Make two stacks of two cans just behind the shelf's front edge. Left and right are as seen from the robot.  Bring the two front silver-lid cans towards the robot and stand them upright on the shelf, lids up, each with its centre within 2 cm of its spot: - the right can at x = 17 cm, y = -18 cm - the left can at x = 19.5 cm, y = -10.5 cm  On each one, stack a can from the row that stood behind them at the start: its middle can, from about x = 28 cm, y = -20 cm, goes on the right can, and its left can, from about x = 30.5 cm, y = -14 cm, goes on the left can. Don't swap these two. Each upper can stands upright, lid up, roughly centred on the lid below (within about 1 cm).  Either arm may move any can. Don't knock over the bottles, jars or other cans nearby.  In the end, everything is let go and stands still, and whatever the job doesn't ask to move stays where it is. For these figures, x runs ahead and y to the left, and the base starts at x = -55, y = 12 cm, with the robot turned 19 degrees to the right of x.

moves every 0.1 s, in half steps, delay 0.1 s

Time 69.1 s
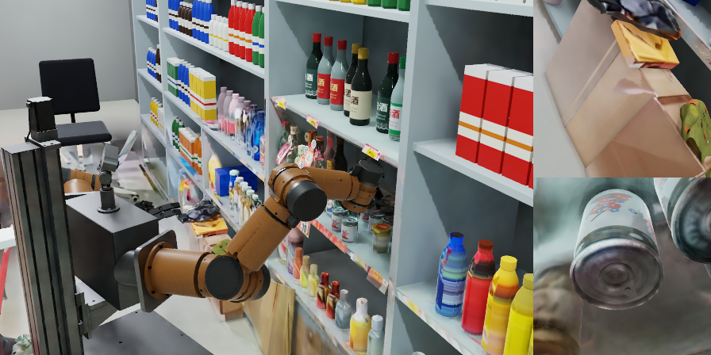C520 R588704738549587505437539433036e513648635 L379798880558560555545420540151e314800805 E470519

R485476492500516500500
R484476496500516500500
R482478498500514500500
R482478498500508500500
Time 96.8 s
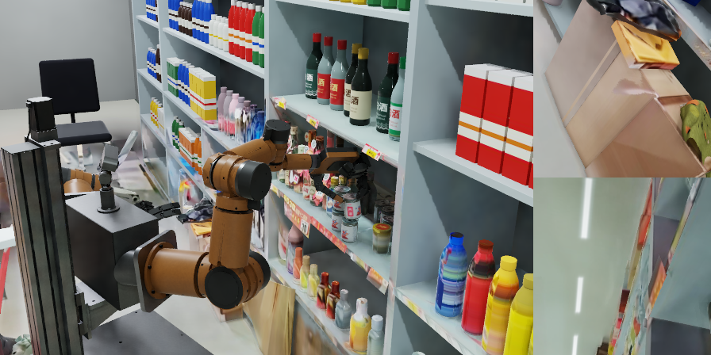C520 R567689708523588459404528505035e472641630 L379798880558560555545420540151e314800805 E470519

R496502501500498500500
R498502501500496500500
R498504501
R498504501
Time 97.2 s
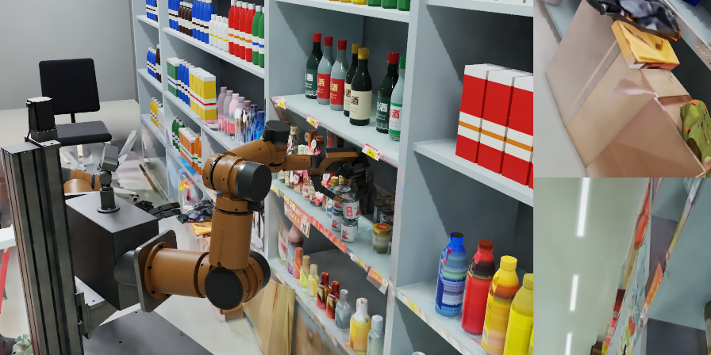C520 R567690708524588460404528503035e472641628 L379798880558560555545420540151e314800805 E470519

R498502500500498500500
R498504500
R498504501500498500500
R498502501500498500540
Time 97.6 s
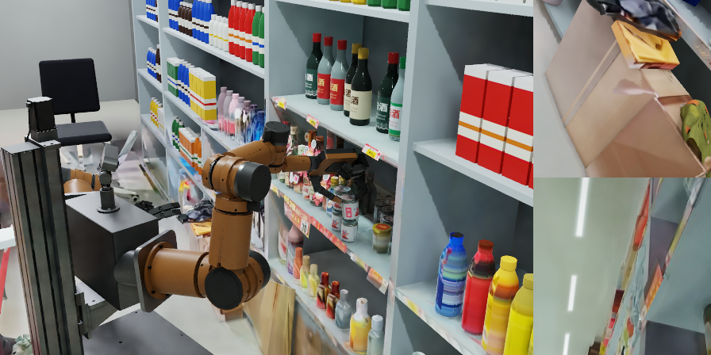C520 R566691709525588460404528502035e471641628 L379798880558560555545420540151e314800805 E470519

R500500500500498500540
R500500498500500500540
R500500498500500500531
R500500500500500500510
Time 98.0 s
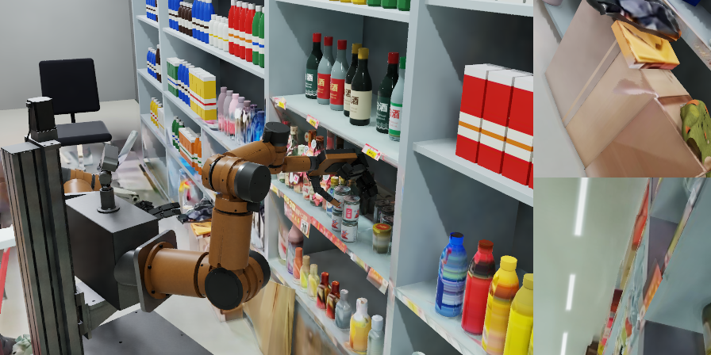C520 R566691708525588460404528501105e471641628 L379798880558560555545420540151e314800805 E470519

hold
hold
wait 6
R497498485e498500483
R492492447e492504445
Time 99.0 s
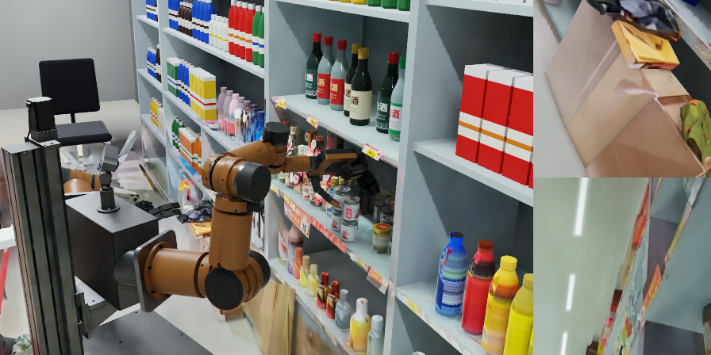C520 R566690705525588460404528501106e471642621 L379798880558560555545420540151e314800805 E470519

R484492410e488512405
R479498398e488522388
R478504412e489526399
R484506447e493522435
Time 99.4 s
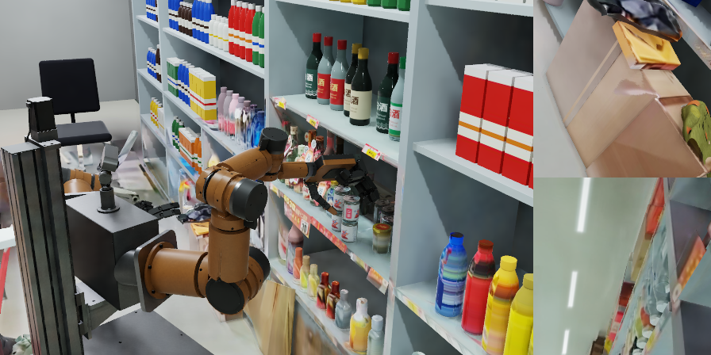C520 R561691686525588460404528501106e469644607 L379798880558560555545420540151e314800805 E470519

R494502482e498510475
hold
hold
hold
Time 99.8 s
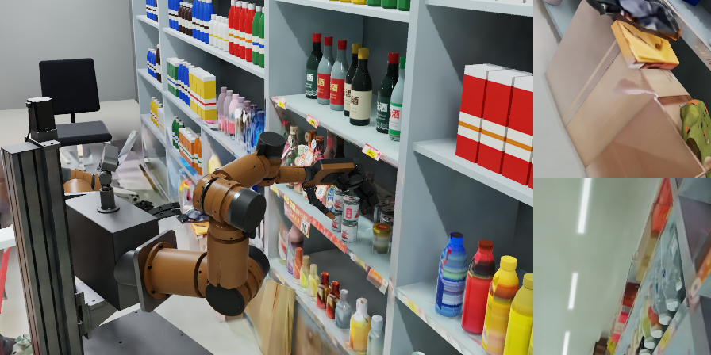C520 R561691685525588460404528501106e468646602 L379798880558560555545420540151e314800805 E470519

hold
hold
hold
hold
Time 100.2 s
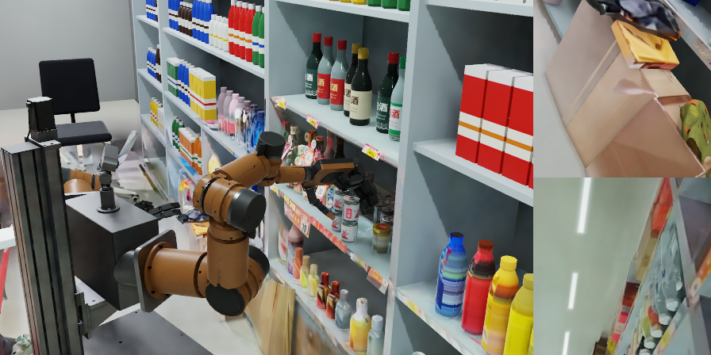C520 R561691685525588460404528501106e468646602 L379798880558560555545420540151e314800805 E470519

hold
hold
hold
hold
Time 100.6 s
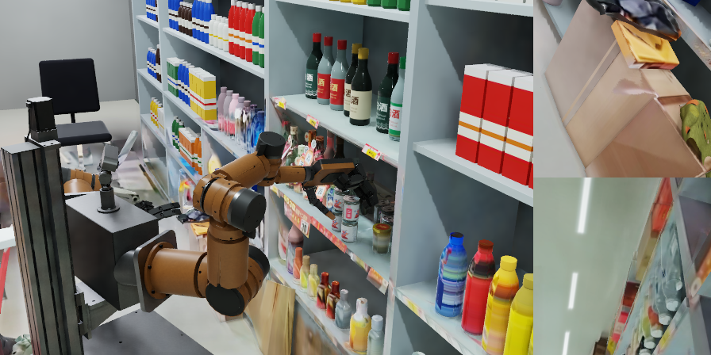C520 R561691685525588460404528501106e468646602 L379798880558560555545420540151e314800805 E470519

hold
hold
hold
hold
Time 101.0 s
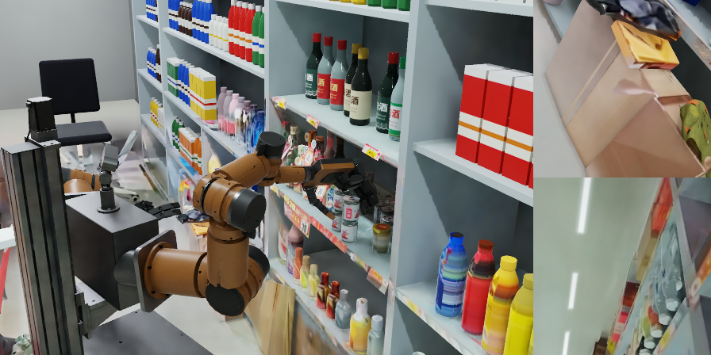C520 R561691685525588460404528501106e468646602 L379798880558560555545420540151e314800805 E470519

done
